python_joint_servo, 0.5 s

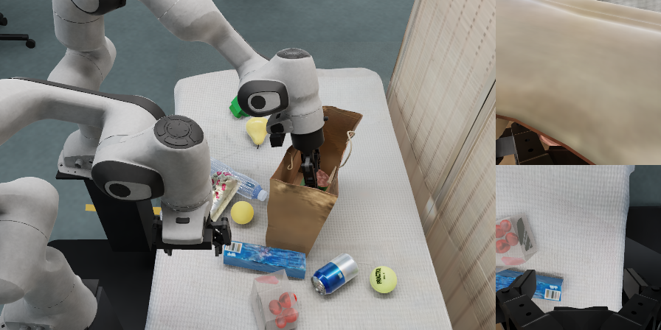R joints -1 -40 1 -154 0 114 45, 329 -247 289, -2 -1 -100, -100 -1 2, 85. L joints -13 14 -7 -122 -24 152 144, 596 10 193, 22 -31 -92, 19 94 -27, 62. Camera 444 -735 1108, -1 66 -75, 100 2 0
right.servo_j([-0.010, -0.693, 0.017, -2.693, 0.005, 1.985, 0.779])
right.gripper.move(0.085)
left.servo_j([-0.220, 0.237, -0.130, -2.122, -0.413, 2.646, 2.512])
left.gripper.move(0.062)

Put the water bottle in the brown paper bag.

left.servo_j([-0.186, 0.162, -0.100, -2.036, -0.370, 2.475, 2.496])
left.gripper.move(0.074)
